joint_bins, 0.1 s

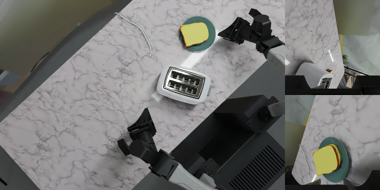R joints -25 98 64 -12 -24 46, 426 -313 109, 76 10 -65, -54 -45 -71, 50. L joints 12 88 84 -36 29 -69, 418 194 273, 76 -33 -56, 52 -21 83, 32. Camera 433 193 1320, 5 -3 -100, -70 -72 -1

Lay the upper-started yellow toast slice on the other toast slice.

128 129 129 128 127 128 171 128 128 128 128 128 128 111
